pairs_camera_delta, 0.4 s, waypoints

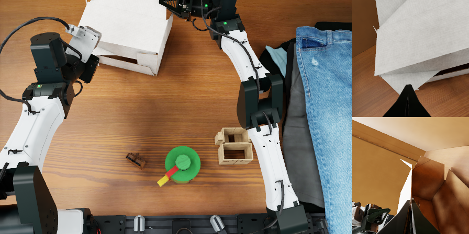R -38 -333 857, -98 -17 6, 6 -3 100, 2. L -234 -179 787, 15 -58 80, 87 45 17, 0. Camera 866, 2 -32 -95

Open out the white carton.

R: position x=-2 y=+3 z=+1 rotation rx=-0.2 ry=-0.3 rz=-1.2 grip=-2 | L: position x=-9 y=-5 z=+29 rotation rx=-0.1 ry=+3.6 rz=-2.7
